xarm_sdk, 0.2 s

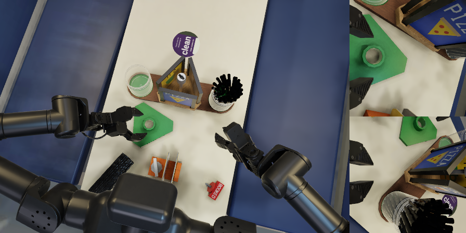R 331 -206 146, 34 40 -85, 77 -64 0, 29. L 308 104 71, 23 -53 -82, -91 -41 1, 74. Camera 166 -68 1259, 17 4 -98, 22 -98 -1
right.set_servo_cartesian([330.7, -206.5, 146.4, -179.9, -31.7, 49.9])
right.set_gripper_position(230)
left.set_servo_cartesian([308.1, 103.9, 70.8, 179.6, -35.4, -65.5])
left.set_gripper_position(584)

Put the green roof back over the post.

right.set_servo_cartesian([330.7, -206.4, 146.5, -180.0, -31.7, 49.9])
right.set_gripper_position(233)
left.set_servo_cartesian([309.1, 108.3, 67.6, 179.5, -35.0, -64.7])
left.set_gripper_position(589)
